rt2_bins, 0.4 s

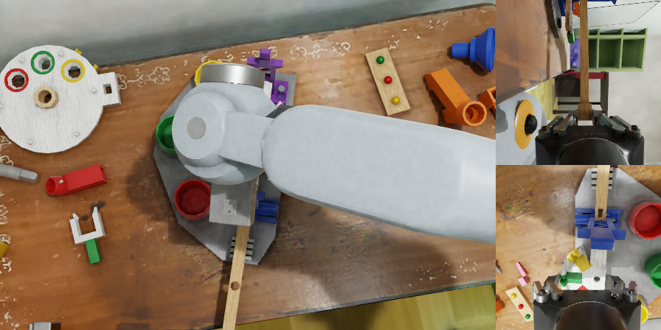R 527 -23 71, 24 -17 -96, 14 98 -14, 75. L 223 46 60, 12 -99 0, 1 0 100, 22. Camera 308 -7 864, 23 2 -97, 0 -100 -2

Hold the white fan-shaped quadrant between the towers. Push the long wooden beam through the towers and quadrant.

0 128 128 128 128 128 128 167 148 126 128 128 128 128 255
